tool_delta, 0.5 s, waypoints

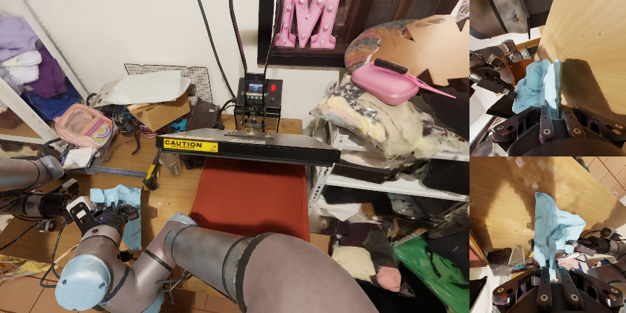R -374 583 292, -34 56 76, -94 -18 -28, 13. L -484 683 341, 98 20 3, -19 90 38, 21. Camera 752, -4 78 62, 100 5 0

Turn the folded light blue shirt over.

R499514516529512485514 L498487502500499505480
